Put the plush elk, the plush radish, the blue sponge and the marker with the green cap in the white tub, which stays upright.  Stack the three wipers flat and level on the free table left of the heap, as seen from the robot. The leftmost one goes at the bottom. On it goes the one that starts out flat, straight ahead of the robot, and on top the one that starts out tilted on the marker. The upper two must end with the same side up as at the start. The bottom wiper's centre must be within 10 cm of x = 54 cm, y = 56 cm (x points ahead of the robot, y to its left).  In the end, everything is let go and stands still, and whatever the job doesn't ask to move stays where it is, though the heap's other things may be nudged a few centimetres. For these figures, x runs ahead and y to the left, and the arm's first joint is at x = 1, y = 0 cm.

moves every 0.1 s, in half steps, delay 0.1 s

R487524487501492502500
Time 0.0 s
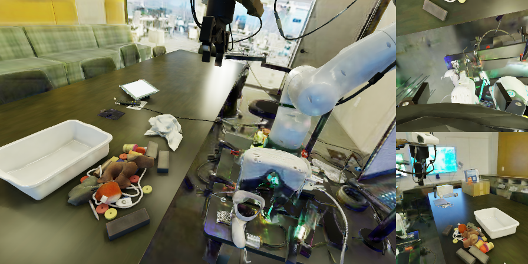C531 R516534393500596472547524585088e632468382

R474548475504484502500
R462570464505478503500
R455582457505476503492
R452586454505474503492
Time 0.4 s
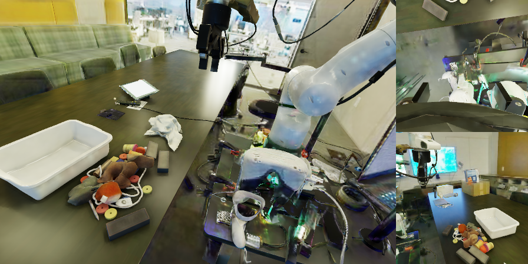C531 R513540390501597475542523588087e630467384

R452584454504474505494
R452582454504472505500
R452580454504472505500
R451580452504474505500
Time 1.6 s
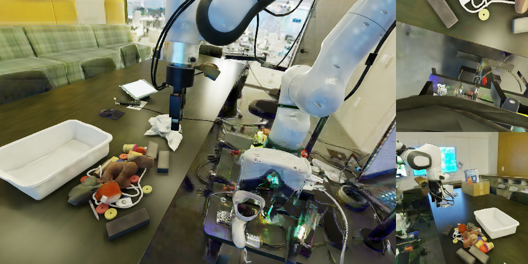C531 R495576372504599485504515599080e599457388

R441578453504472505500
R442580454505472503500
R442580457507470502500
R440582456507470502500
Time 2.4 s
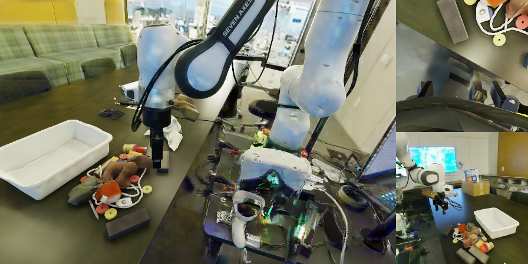C531 R483600359504600491478509597080e569460388

R438584453507472505500
R439584451507474505500
R439584451505476503500
R439586454505478503500
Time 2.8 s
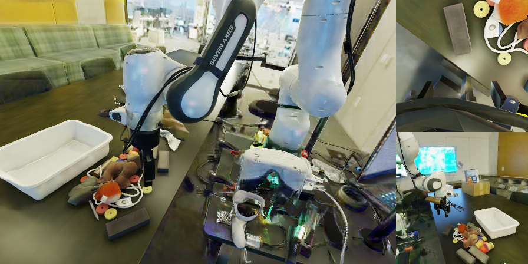C531 R477611353503600495463506593080e554466387

R436586457507478505500
R438590463507480505500
R444592466507482505500
R449588472507484505500
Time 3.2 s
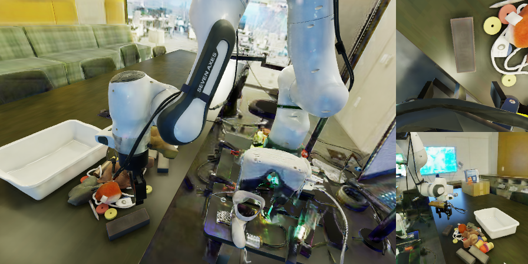C531 R471623346502600497452503588080e542474384

R457572479504488505500
R463560486504492505500
R468550493504496505500
R471542496504498505500
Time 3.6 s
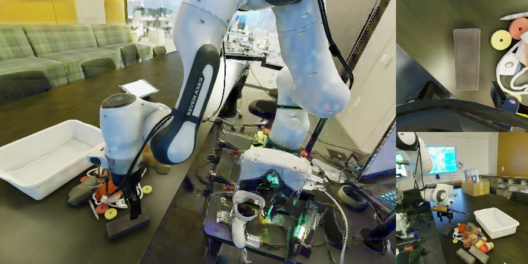C531 R468634343502600499447502585080e533482381

R476536496504498505500
R478530495
R479526497
R480522498
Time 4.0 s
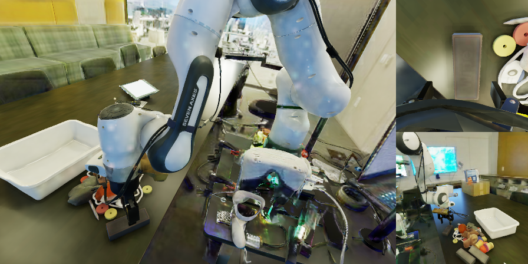C531 R467639342502600499446502584080e530486379

R480522501
R483522501
R484518503
R484512503
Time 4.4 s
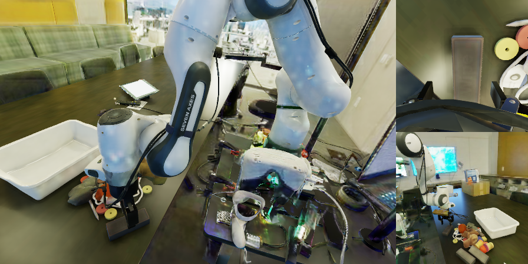C531 R466642342502600499446502584080e528488378

R484506503
R484502503
R486500501
R488502502
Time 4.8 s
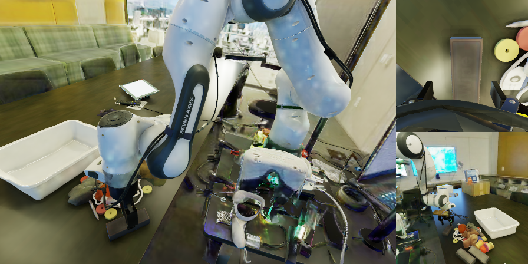C531 R465643342502600499446501584080e527489378

R493502501
R497502500
hold
hold
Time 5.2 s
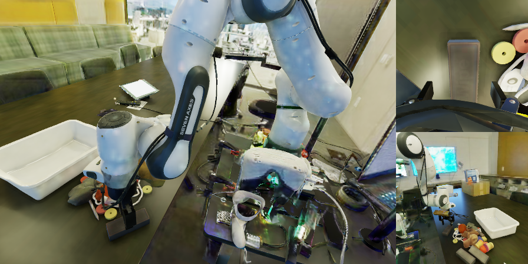C531 R464644342500600500446500584080e527490377

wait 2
R497520505
R494538508
R492546509
R494550505
R496546501
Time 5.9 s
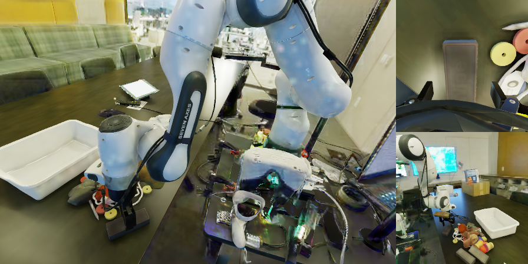C531 R464648343500600500446500584080e526492377

R496538498
R495530497
R495524497
R496518498
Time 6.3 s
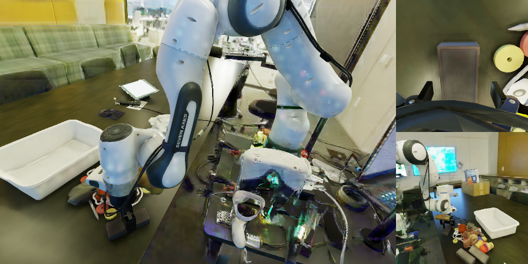C531 R464653344500600500446500584080e523496376

R496512498
R499508498
R503502500
R508496504
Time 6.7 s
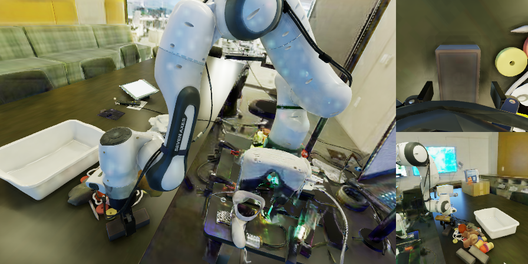C531 R463655344500600500446500584080e522498376

R508494504
R508494504
R510494502500500500460
R510494502500500500460
R510494502500500500460
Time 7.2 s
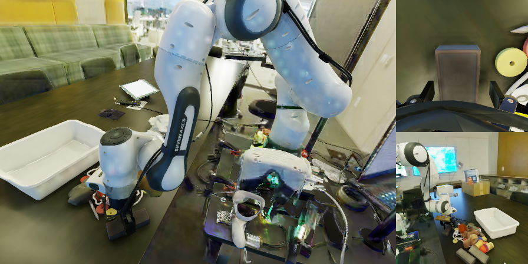C531 R463656344500600500446500584072e522498376

R507494502500500500460
R505494503500500500460
R503492503500500500460
R501494502500500500460
